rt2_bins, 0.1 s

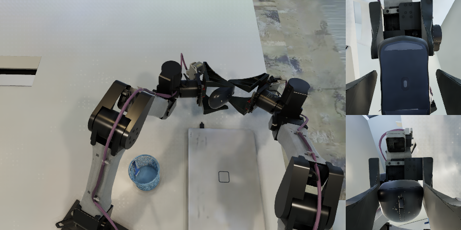R 536 64 125, 26 95 -17, -28 -9 -95, 63. L 498 68 138, 50 -86 -4, 26 11 96, 86. Camera 41 16 807, 42 22 -88, 46 -89 0

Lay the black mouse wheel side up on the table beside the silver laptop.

0 128 128 129 128 128 128 190 128 128 128 128 128 128 0
